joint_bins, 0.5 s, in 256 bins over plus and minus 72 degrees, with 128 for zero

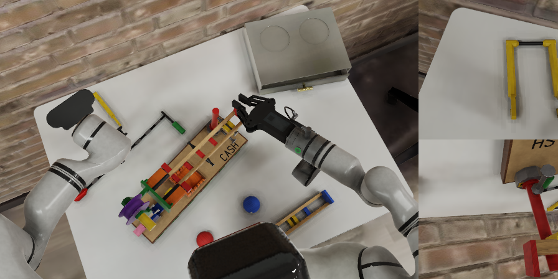R joints -23 103 -116 -106 -71 -12 -80, 380 -158 178, 86 44 -26, -41 90 15, 14. L joints -64 -97 137 64 128 71 -253, 448 148 56, 30 8 -95, 28 -96 1, 24. Camera 116 27 990, 25 -11 -96, -39 -92 0

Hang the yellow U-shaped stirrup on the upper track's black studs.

128 128 128 128 128 128 128 60 127 124 125 98 123 114 151 99
